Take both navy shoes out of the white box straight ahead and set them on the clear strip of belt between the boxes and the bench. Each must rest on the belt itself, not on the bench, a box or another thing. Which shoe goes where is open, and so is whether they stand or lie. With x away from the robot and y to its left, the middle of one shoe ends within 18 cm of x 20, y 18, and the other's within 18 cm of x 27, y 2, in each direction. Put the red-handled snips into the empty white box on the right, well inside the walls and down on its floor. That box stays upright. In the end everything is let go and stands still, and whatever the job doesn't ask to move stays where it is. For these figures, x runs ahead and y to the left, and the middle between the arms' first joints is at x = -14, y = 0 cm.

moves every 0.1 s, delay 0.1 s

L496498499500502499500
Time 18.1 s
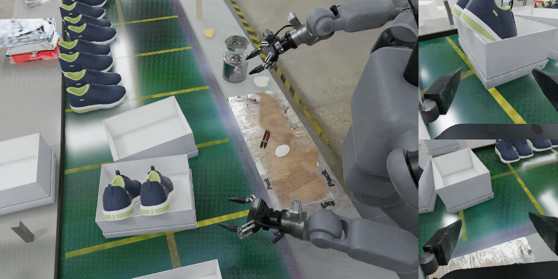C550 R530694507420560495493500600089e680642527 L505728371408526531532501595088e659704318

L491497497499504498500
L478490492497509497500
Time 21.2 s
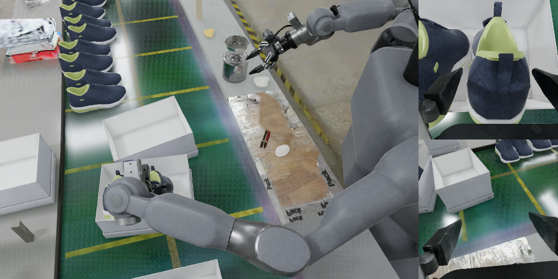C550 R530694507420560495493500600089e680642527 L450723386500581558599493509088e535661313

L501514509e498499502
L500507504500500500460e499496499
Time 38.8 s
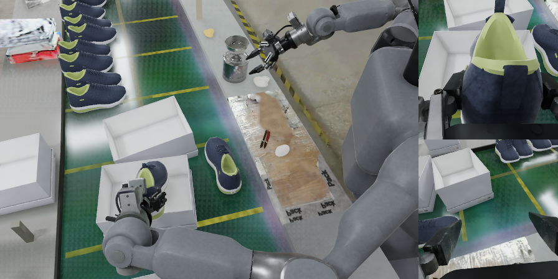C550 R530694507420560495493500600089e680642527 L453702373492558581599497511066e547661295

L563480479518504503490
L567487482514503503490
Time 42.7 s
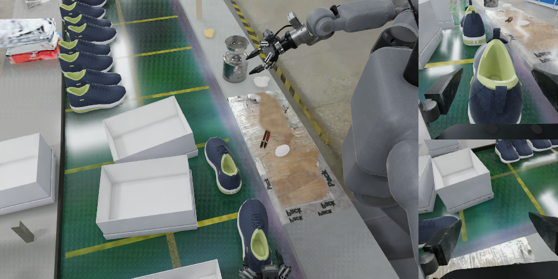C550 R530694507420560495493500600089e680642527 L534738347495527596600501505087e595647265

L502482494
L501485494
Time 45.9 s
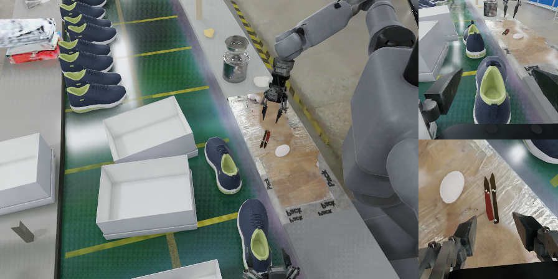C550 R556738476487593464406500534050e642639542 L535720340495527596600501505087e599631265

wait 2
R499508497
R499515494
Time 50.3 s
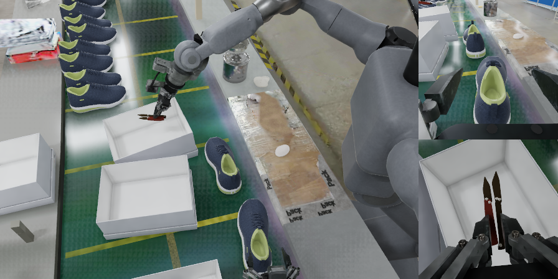C550 R442719464452588497493499600017e556619498 L535720340495527596600501505087e599631265

R495497497e497493491
R497496500
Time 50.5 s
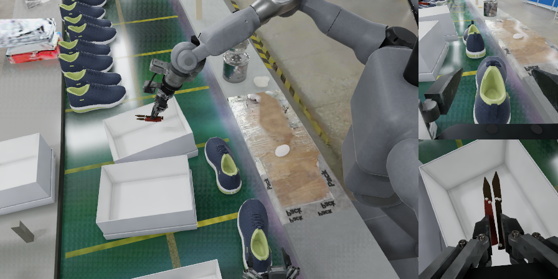C550 R441719463452588498495500600017e555619496 L535720340495527596600501505087e599631265

R498496499
R498497497
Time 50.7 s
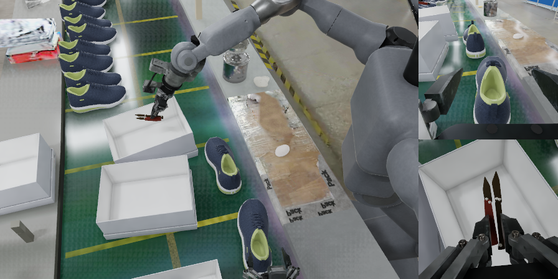C550 R440719463452588499495499600017e555618495 L535720340495527596600501505087e599631265

R498497497
R499498497
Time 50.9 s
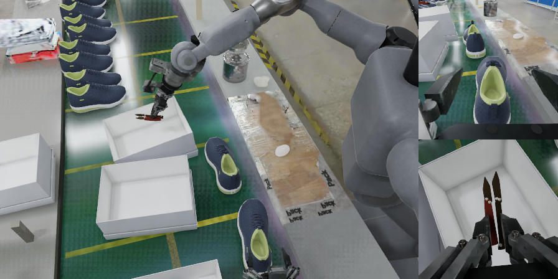C550 R440719463452588499495499600017e555618495 L535720340495527596600501505087e599631265

R499498498
R499499498
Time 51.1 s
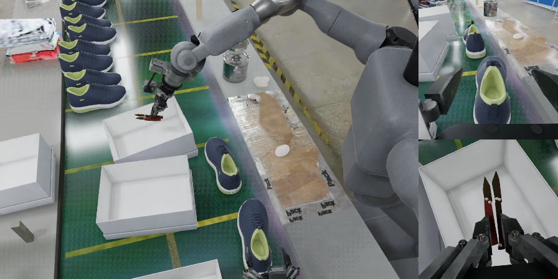C550 R440718463452588499495499600017e555618495 L535720340495527596600501505087e599631265

hold
hold
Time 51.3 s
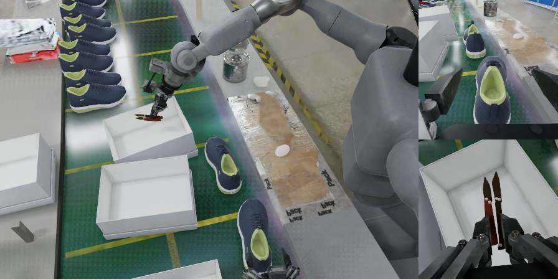C550 R440718463452588498495499600017e555618495 L535720340495527596600501505087e599631265

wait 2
R498506500
R497513500
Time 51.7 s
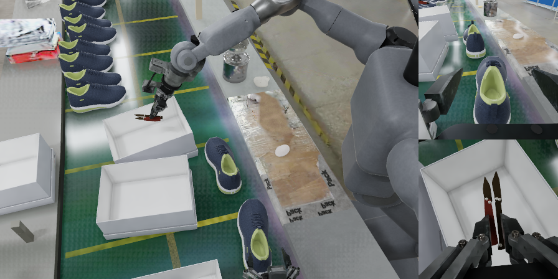C550 R440718463451587498495499600017e555618495 L535720340495527596600501505087e599631265

R494531501
R491544501499500500490
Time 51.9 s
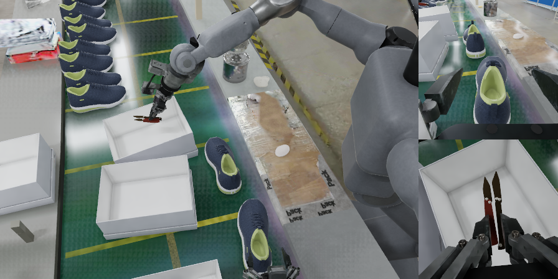C550 R438721462451587498495500600017e554621494 L535720340495527596600501505087e599631265

R491556502
R490559503e486537478
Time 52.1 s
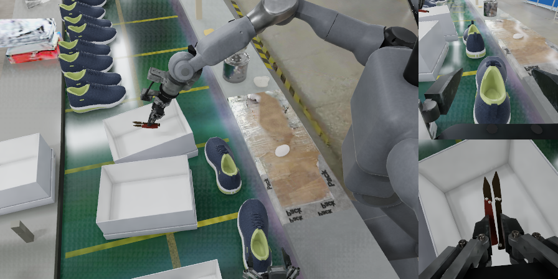C550 R436730462451587497495501600017e551626491 L535720340495527596600501505087e599631265

R490556502e487538476
R491552503
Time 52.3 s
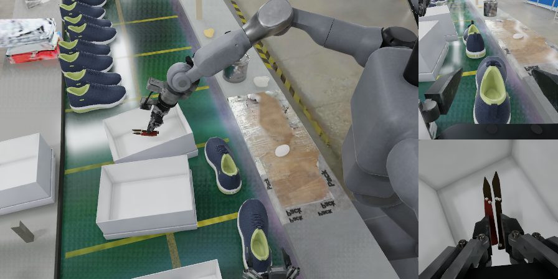C550 R434741461451587496495502600017e549634487 L535720340495527596600501505087e599631265

R492543503
R494536503
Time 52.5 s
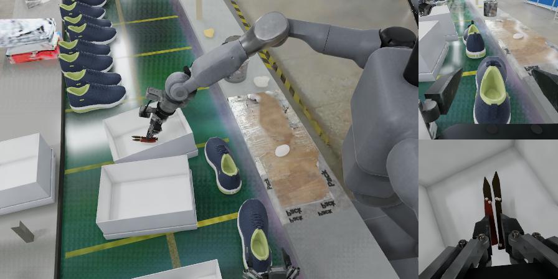C550 R432750462451587496495501600017e547641483 L535720340495527596600501505087e599631265

R495525503
R498518503
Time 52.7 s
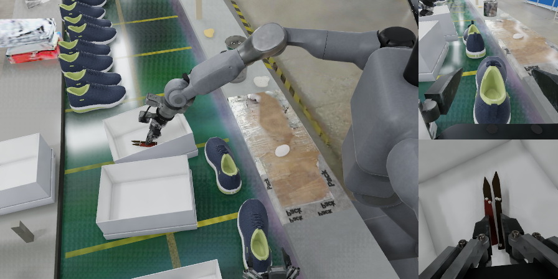C550 R430756461451587496495501600017e546647479 L535720340495527596600501505087e599631265

R499510502
R501505502
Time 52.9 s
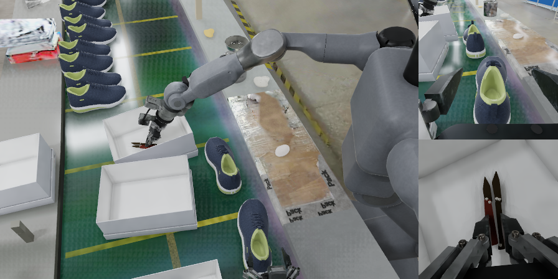C550 R430759462451587497495501600017e546650477 L535720340495527596600501505087e599631265

R501502501
R501501501
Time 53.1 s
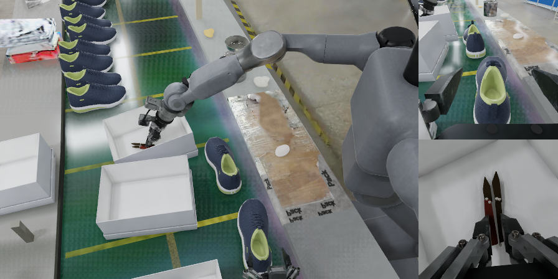C550 R430759462451587497495501600017e546651477 L535720340495527596600501505087e599631265

R501501502
R501501502
hold
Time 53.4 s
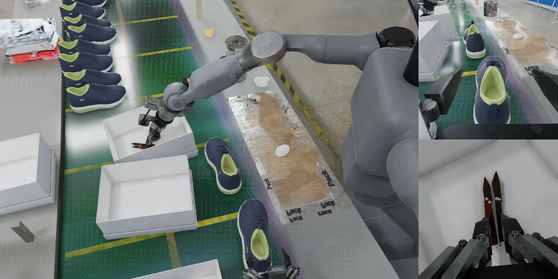C550 R430759462451587497495501600017e546651477 L535720340495527596600501505087e599631265

hold
hold
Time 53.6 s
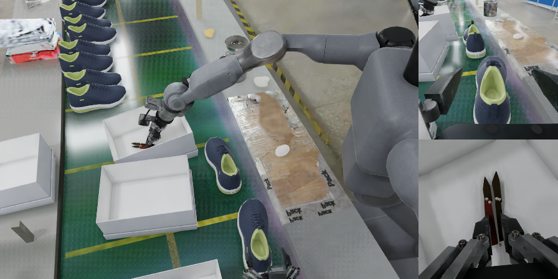C550 R430760462451587497495501600017e546651477 L535720340495527596600501505087e599631265

R501500500500500500524
R501500500500500500524
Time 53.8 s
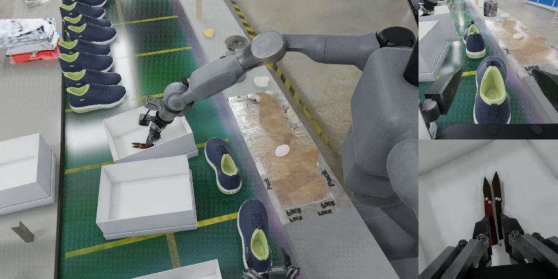C550 R430760462451587497495501600017e546651477 L535720340495527596600501505087e599631265

R500499500500500500521
R499498501500500501508
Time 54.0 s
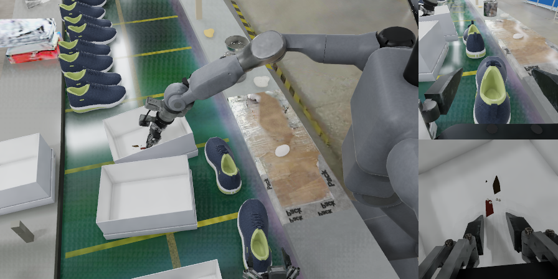C550 R430760462451587497495501600035e546651477 L535720340495527596600501505087e599631265

R501491501
R504485501
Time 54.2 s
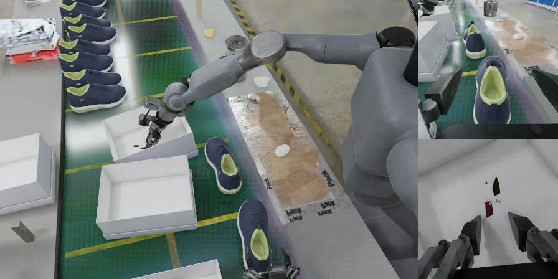C550 R430759462451587497495500600039e546650477 L535720340495527596600501505087e599631265

R508463499
R511446498
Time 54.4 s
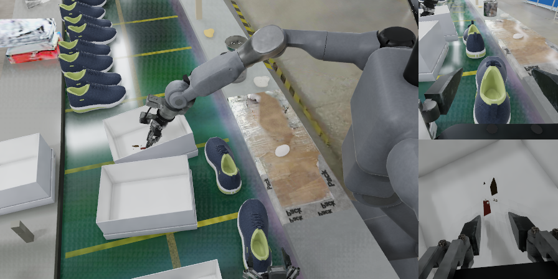C550 R432756463451587498495500600039e547645481 L535720340495527596600501505087e599631265

R512431497
R514426496
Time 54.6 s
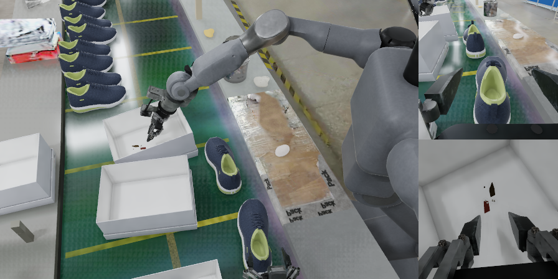C550 R434744463451587498496500600039e548636486 L535720340495527596600501505087e599631265

R514429496
R512433496
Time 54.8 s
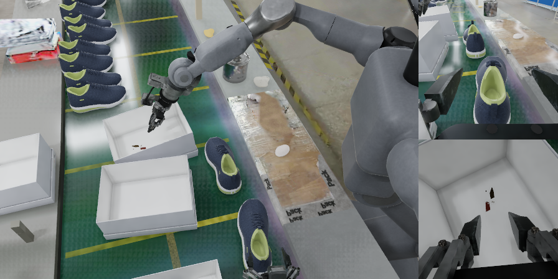C550 R437730463451587498496500600039e552626491 L535720340495527596600501505087e599631265

R509453497
R505469498
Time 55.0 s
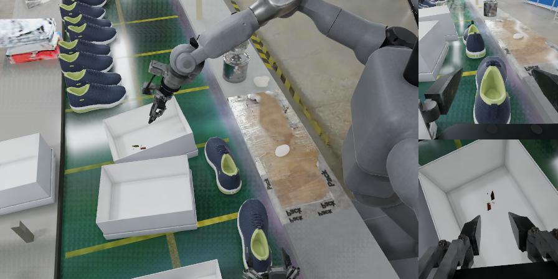C550 R439718463451587497496500600039e555618494 L535720340495527596600501505087e599631265

R504488498e503486497
R502495498e500491495
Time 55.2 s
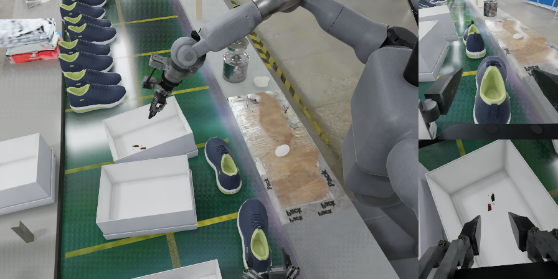C550 R440714463451587497495501600039e556615495 L535720340495527596600501505087e599631265

hold
R501501498
